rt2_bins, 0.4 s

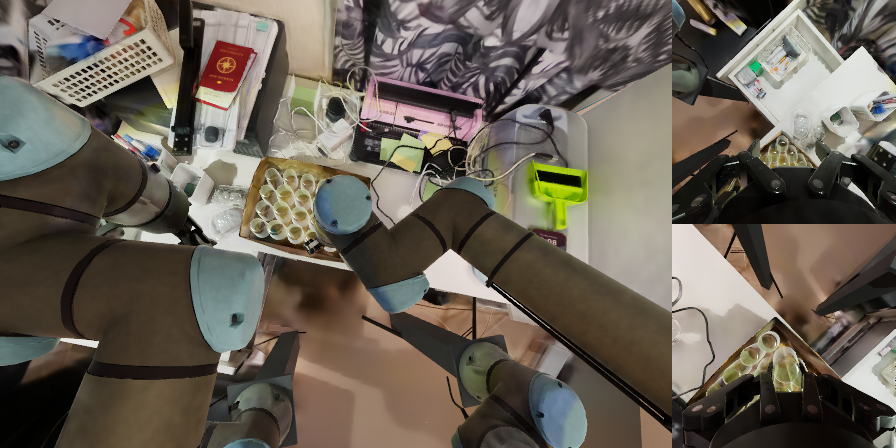R 410 80 110, 0 0 -100, -44 90 0, 39. L 447 335 241, -1 2 -100, 89 45 0, 88. Camera 324 127 722, 19 -11 -98, -14 -99 8

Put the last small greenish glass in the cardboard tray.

0 128 128 112 128 128 128 255 128 128 128 128 128 128 0
